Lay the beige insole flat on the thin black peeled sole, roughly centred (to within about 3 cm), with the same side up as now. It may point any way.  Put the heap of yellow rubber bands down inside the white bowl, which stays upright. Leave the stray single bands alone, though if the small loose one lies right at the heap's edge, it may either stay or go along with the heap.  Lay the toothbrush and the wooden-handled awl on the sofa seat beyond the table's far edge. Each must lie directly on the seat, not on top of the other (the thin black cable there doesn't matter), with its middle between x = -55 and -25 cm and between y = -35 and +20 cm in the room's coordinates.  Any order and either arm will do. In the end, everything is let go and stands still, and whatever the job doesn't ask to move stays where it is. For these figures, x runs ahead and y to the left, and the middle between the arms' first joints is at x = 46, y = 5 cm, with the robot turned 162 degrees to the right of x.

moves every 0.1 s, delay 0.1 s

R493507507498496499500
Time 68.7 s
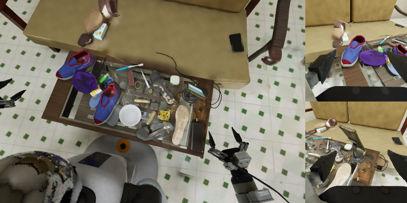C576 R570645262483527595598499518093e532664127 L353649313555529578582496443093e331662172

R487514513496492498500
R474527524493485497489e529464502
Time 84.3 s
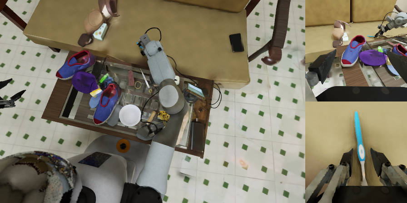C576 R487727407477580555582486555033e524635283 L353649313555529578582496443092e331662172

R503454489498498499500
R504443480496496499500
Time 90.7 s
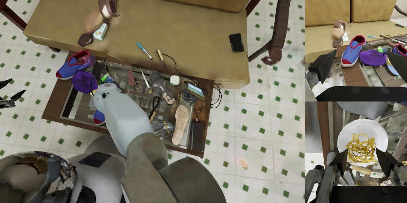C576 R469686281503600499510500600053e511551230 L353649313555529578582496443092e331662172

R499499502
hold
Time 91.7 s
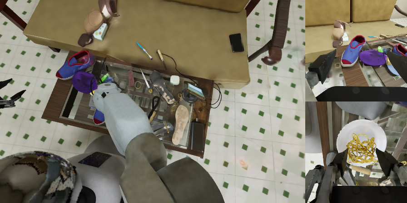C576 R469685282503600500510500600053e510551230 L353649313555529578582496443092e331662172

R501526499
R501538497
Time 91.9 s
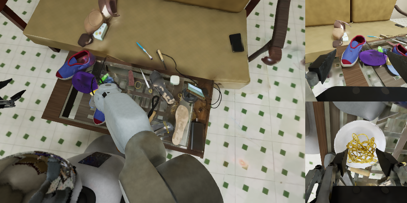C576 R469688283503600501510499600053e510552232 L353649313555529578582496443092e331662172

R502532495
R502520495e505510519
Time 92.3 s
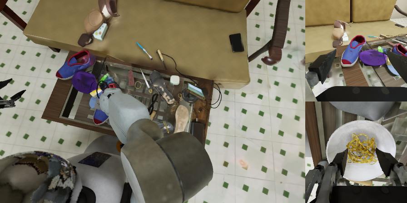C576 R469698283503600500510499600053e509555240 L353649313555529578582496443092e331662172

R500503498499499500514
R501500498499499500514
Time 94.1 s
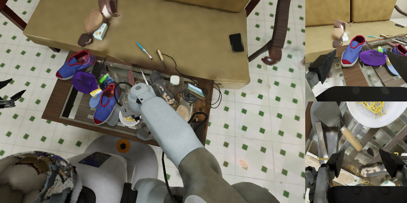C576 R499685284502600503457498590066e537557220 L353649313555529578582496443092e331662172

R549510483499477500500
R549510480500476499500
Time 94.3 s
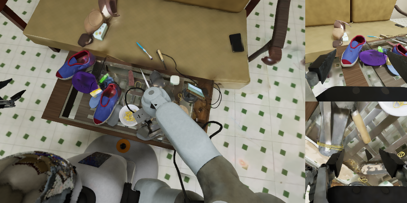C576 R509687282502600503441498581066e545561214 L353649313555529578582496443092e331662172

R549510479500476499500e544532459
R548511476500477499500e546541453
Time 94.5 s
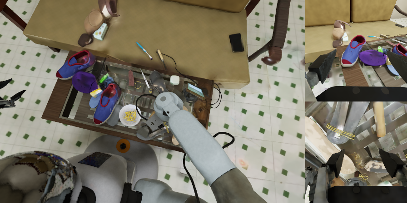C576 R519689278503600504428499569066e553566207 L353649313555529578582496443092e331662172

R547511476501477499500
R538509478501481499500
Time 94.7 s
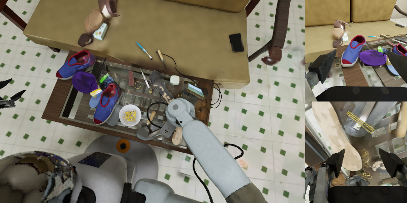C576 R530691274503600505416500555066e562574198 L353649313555529578582496443092e331662172

R530507482501485500500
R520505488500490500500e517535472
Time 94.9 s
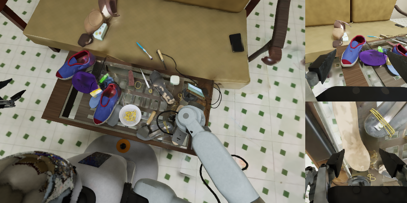C576 R538692270504600507410500543066e568583189 L353649313555529578582496443092e331662172

R513504492500494500500e512526482
R506501497500497500500
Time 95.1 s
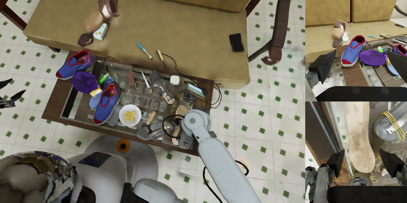C576 R541693268503600507408501538066e570588184 L353649313555529578582496443092e331662172

R502500499
hold
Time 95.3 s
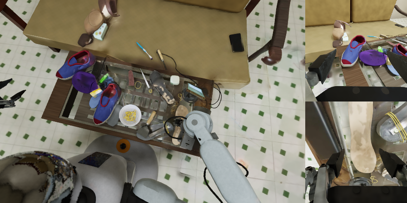C576 R542694268503600507407500536066e572591182 L353649313555529578582496443092e331662172

hold
hold
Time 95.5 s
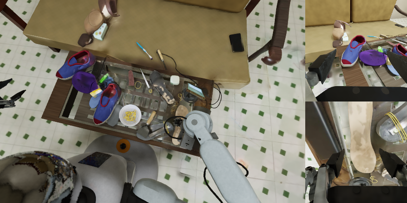C576 R542694268503600507407500536066e572591182 L353649313555529578582496443092e331662172

hold
R501506500
R500512500501499500500
R498527499
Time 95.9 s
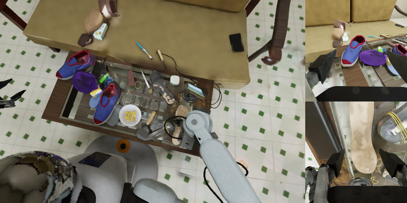C576 R543695268504600507407501536066e572592183 L353649313555529578582496443092e331662172

R495540497501499500500
R494534495
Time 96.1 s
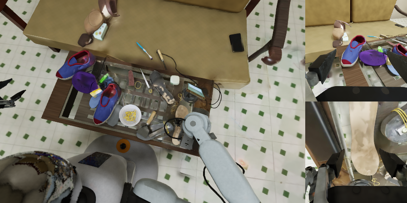C576 R543700269505599509406501535066e575596183 L353649313555529578582496443092e331662172

R494521496
R498510499
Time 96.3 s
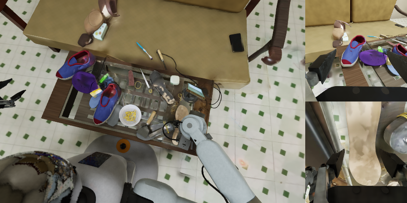C576 R542706267504600508406501535066e577600184 L353649313555529578582496443092e331662172

R498507499e498495502
R498503500501500501460e497493501
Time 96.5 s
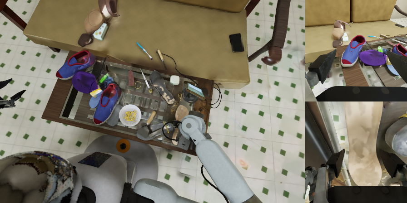C576 R542708268504600509406500535066e577601185 L353649313555529578582496443092e331662172

R500502499500500500460
R498502499500500500460
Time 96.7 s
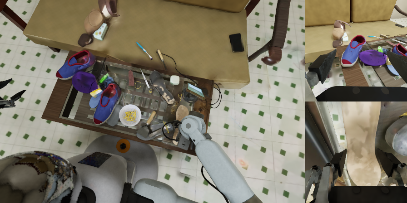C576 R542708268504600509406500535058e577599185 L353649313555529578582496443092e331662172

R498502498500500500460
R498502498500500500460
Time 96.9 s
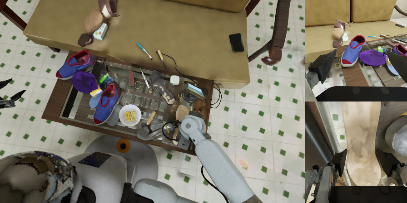C576 R542708268504599509406501535057e576599186 L353649313555529578582496443092e331662172

R498502498500500501460
R498502498
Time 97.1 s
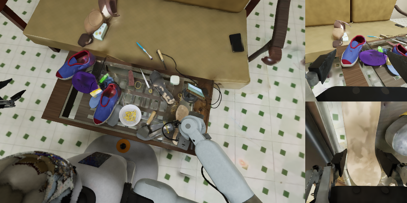C576 R542708268504599510406500535057e576599185 L353649313555529578582496443092e331662172

R498502498
R498502498
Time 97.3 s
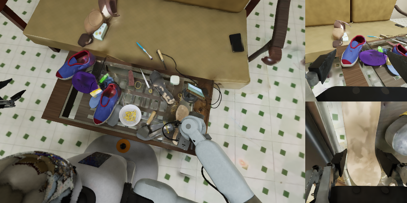C576 R542708268504599510406500535057e576599185 L353649313555529578582496443092e331662172

R498502498
R498502498
R498502498
R498502498
R498502498
R499490498
R499478498
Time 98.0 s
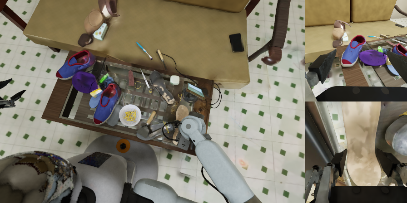C576 R542708268503600509406500535057e576599185 L353649313555529578582496443092e331662172

R494462510502494498490
R487454519504489496490
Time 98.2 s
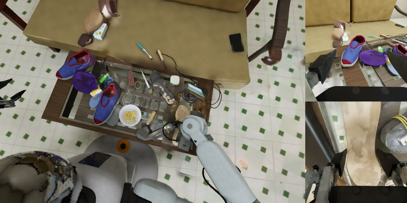C576 R541703267502600509406499534057e574595184 L353649313555529578582496443092e331662172

R478464531506483495490
R471478537507478495490
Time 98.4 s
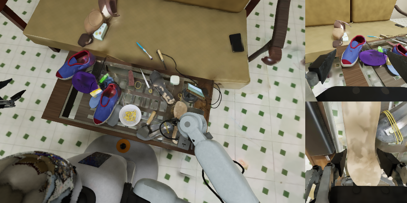C576 R537694272505599513403501525057e572590186 L353649313555529578582496443092e331662172

R467487540506477497490
R467487543506477497490
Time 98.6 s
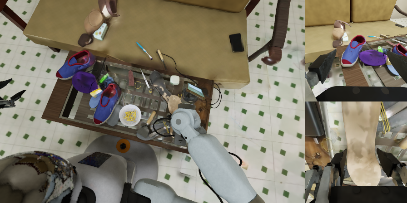C576 R533691278505598517401503513057e572588190 L353649313555529578582496443092e331662172

R472492549503478498490e465451549
R475496554500479500490e448440557
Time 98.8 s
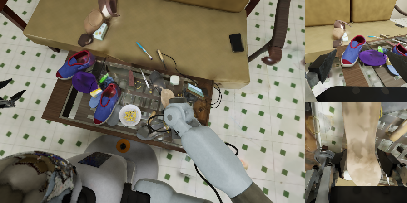C576 R524688289502597523400504493057e568582201 L353649313555529578582496443092e331662172

R489503559496484499490
R495508561494488499490
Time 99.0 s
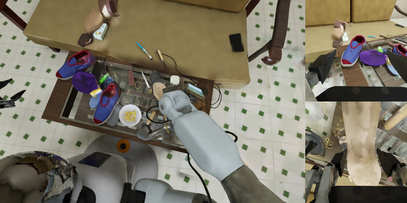C576 R518687300498598522403503478057e557571213 L353649313555529578582496443092e331662172

R500515561492491499490e436482578
R502518561491492499490e435496579
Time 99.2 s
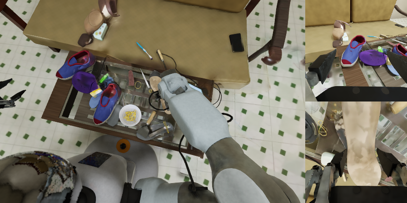C576 R516690311496599516405501469057e545565228 L353649313555529578582496443092e331662172

R506526545495495499490
R506531527
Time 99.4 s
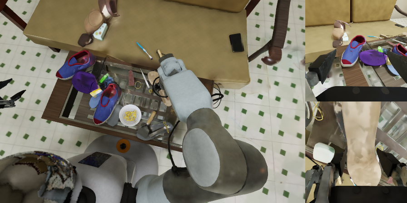C576 R516694322495599511407500463057e535565241 L353649313555529578582496443092e331662172

R503529508e486509523
R501522502e483504517
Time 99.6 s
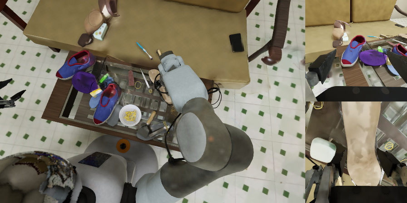C576 R516700326495599510407499463057e532568248 L353649313555529578582496443092e331662172

R503513500
R503510500
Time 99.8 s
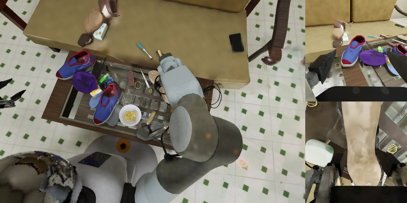C576 R516704326496599510407500463057e529568251 L353649313555529578582496443092e331662172

R501505500499500500514
R501502500499500500511
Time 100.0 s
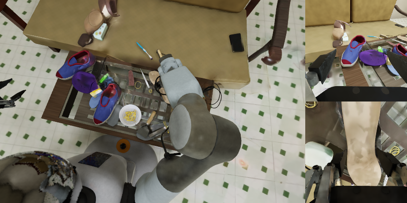C576 R517705326496599510407499463057e529569252 L353649313555529578582496443092e331662172

R501500500500500499510
hold
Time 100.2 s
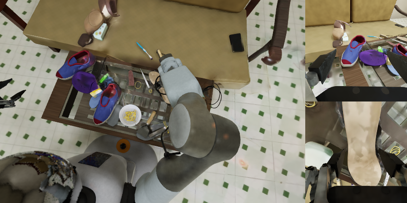C576 R517705326496599510407499463065e529569252 L353649313555529578582496443092e331662172

hold
hold
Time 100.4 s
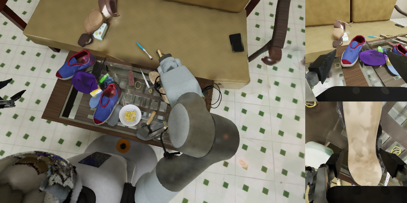C576 R517706326496599510407500463067e528569252 L353649313555529578582496443092e331662172

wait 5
R500490500
R500480500
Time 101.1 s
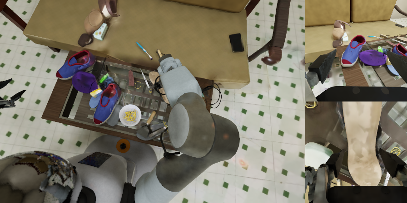C576 R517706326496599509407500463067e528569252 L353649313555529578582496443092e331662172

R500462498
R500450496
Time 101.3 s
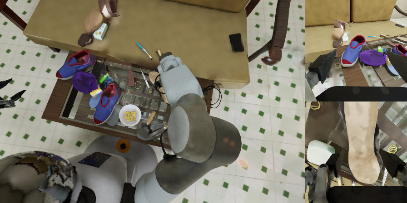C576 R517700325497600509407500463067e528567249 L353649313555529578582496443092e331662172

R497447486503500501500e488471462
R495452476504500502500e485470455
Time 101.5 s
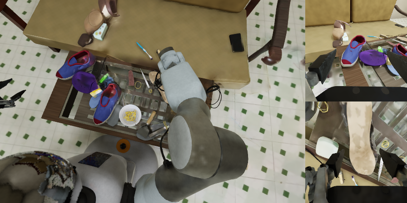C576 R517690324496599510407500463067e527562243 L353649313555529578582496443092e331662172

R496466469
R496477471502500501500
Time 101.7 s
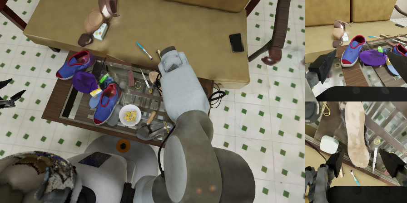C576 R516681319495599512407500463067e524556234 L353649313555529578582496443092e331662172

R497487478
R498492485e485490484
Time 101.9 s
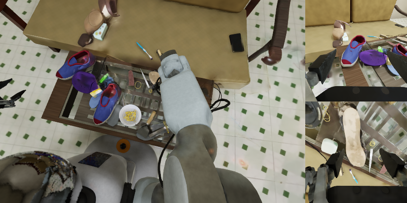C576 R515677314494599514407500463067e523553227 L353649313555529578582496443092e331662172

R499497493e484493494
R501499497
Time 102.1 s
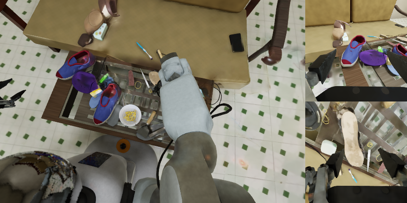C576 R514676312494599514407499463067e521552225 L353649313555529578582496443092e331662172

hold
hold
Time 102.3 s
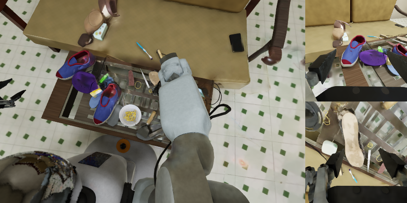C576 R515675311494599514407500463067e520551224 L353649313555529578582496443092e331662172

hold
hold
